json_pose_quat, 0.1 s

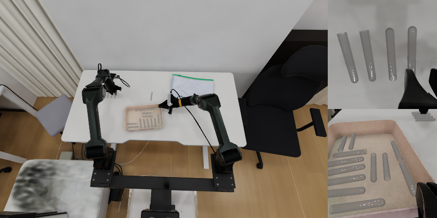R 392 35 54, -2 94 -35, 100 1 -1, 4. L 491 382 45, 1 -1 -100, -11 -99 1, 20. Camera -187 -24 1106, 47 3 -88, 4 -100 -1
{"right": {"position": [0.392, 0.035, 0.054], "rotation": [0.409, -0.580, -0.583, -0.396], "gripper": 0.004}, "left": {"position": [0.491, 0.382, 0.045], "rotation": [0.004, 0.998, -0.055, 0.006], "gripper": 0.020}}

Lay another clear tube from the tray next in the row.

{"right": {"position": [0.390, 0.033, 0.046], "rotation": [0.402, -0.588, -0.585, -0.387], "gripper": 0.003}, "left": {"position": [0.465, 0.359, 0.064], "rotation": [0.004, 0.987, -0.162, 0.010], "gripper": 0.019}}
